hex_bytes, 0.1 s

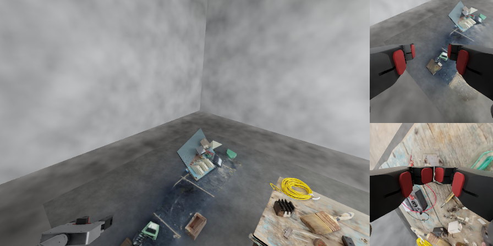R 974 791 181, 40 91 15, -84 42 -33, 2. L -439 832 579, -4 67 74, 100 3 3, 106. Base. Camera 824, 1 40 92, 100 -3 0

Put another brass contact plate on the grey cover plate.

80180C815800800800FD7800800800800800800000800800800
